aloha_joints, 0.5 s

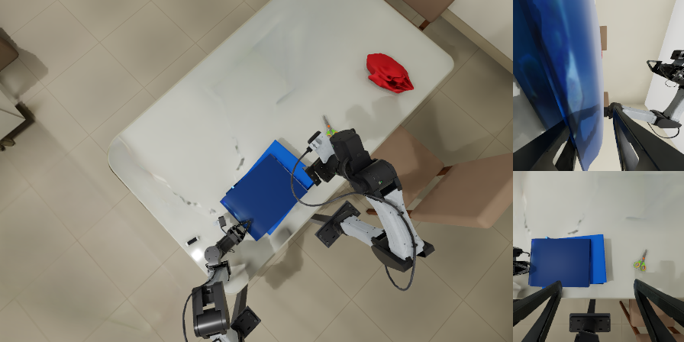R joints -13 77 98 -83 -7 -12, 279 -354 353, 47 1 -88, 1 -100 0, 98. L joints -32 132 43 80 58 -81, 283 -35 95, -1 -100 -8, -3 -8 100, 44. Camera 313 -114 1086, 10 -10 -99, -70 -71 0
[-0.551, 2.301, 0.755, 1.389, 1.021, -1.408, 0.45, -0.222, 1.351, 1.715, -1.454, -0.114, -0.212, 1.00]

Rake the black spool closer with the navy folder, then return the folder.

[-0.539, 2.316, 0.756, 1.348, 1.025, -1.412, 0.46, -0.222, 1.351, 1.715, -1.454, -0.114, -0.212, 1.00]
